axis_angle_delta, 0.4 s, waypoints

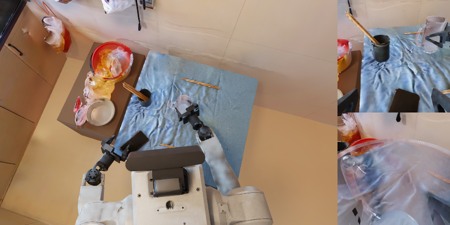R 522 -115 103, 88 42 -23, 43 -90 -1, 81. L 332 219 196, 78 -56 -28, -59 -81 0, 88. Camera 78 -6 1330, 32 -2 -95, -10 -99 -1

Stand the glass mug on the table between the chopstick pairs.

right position: -0.7 -0.3 -1.6; rotation: -0.96 -0.17 0.21 0.6; gripper: 4.0
left position: 0.2 0.0 0.2; rotation: 0.88 0.29 -0.38 0.7; gripper: 9.0
